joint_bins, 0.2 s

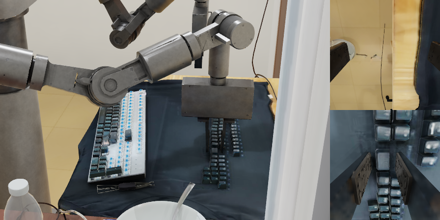R joints 162 -104 -123 -37 28 106 -60, 550 -66 22, 0 0 -100, 100 3 0, 28. L joints -118 -88 105 -108 -12 134 -21, 476 423 53, -1 0 -100, 2 -100 0, 94. Camera 573 -1208 713, -11 88 -46, 99 13 0

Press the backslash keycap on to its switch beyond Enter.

126 127 134 128 120 128 125 75 128 128 128 128 128 128 128 255
